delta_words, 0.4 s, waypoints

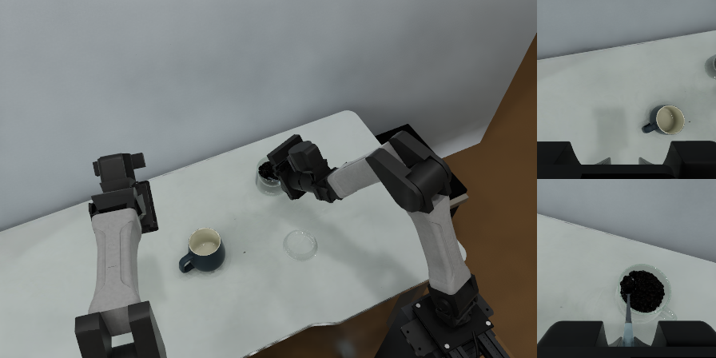R 45 1077 771, -49 63 60, 74 -7 67, 12. L -266 896 532, -14 83 53, 97 0 25, 34. Camera 1175, 0 80 60, 100 0 0

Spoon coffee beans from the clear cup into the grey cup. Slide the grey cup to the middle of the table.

R left 6 up 22 away 8 tipnear 2 cw 6 tipleft 9 close 12 L right 2 up 8 near 8 tipaway 0 open 1
